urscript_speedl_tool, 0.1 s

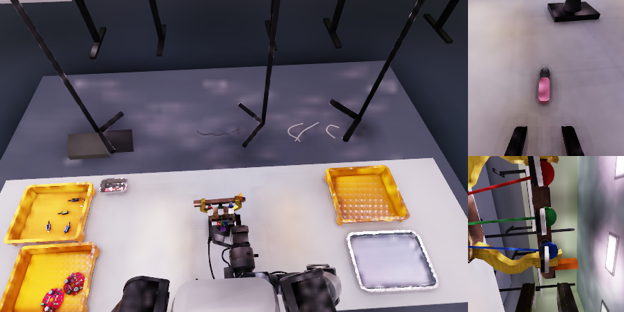R 4 1030 422, -10 -1 99, 8 -100 0, 17. L -186 1276 130, 8 50 86, 100 0 -9, 27. Camera 1317, -1 82 57, 100 1 0

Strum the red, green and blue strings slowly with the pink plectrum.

speedl(in_tool([0.000, 0.000, 0.000, 0.00, 0.00, 0.00]), a=5) # right
rq_move(161) # right
speedl(in_tool([0.002, -0.015, 0.104, -0.10, -0.04, 0.05]), a=5) # left
rq_move(100) # left
